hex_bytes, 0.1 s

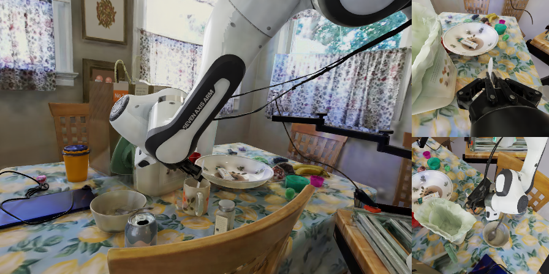R -3 294 716, 54 65 53, 70 0 -71, 12. Camera 408, 2 22 97, 100 -8 0

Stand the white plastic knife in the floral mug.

8098037EA800800800EFF
